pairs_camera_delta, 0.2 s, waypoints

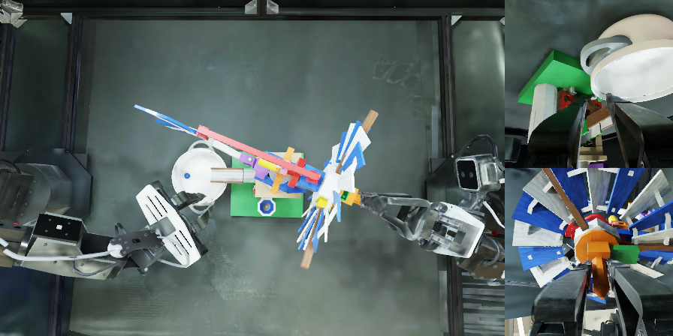R 154 44 419, -91 -41 5, 7 -3 100, 13. L -92 69 603, 41 -23 88, -60 -80 7, 18. Camera 694, -2 -9 -100

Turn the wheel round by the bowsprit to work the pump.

R: position x=-1 y=+1 z=+1 rotation rx=+0.0 ry=-0.1 rz=-0.3 grip=-13 | L: position x=+0 y=+0 z=+0 rotation rx=+0.0 ry=-0.1 rz=-0.3 grip=+1
